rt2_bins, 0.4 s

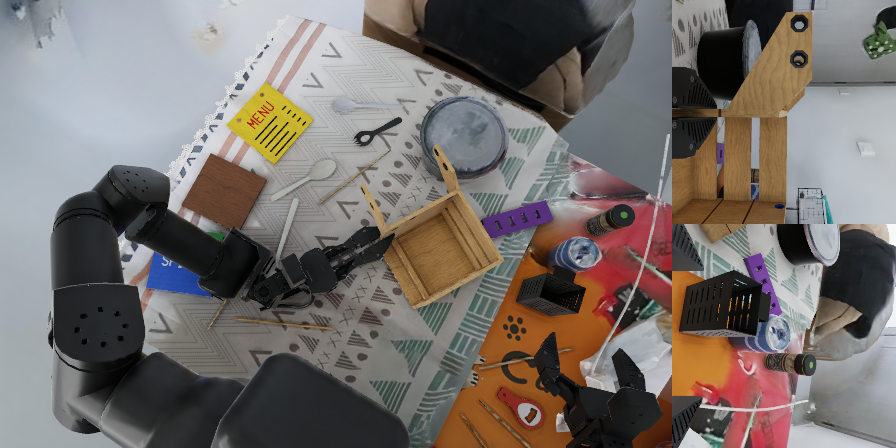R 370 -345 134, 77 22 -60, 27 -96 -1, 108. L 373 28 83, 85 -53 0, -53 -85 0, 7. Camera 164 18 1035, 19 11 -98, 49 -87 0

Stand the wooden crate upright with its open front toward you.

0 128 128 128 128 128 128 0 128 128 123 128 128 128 255
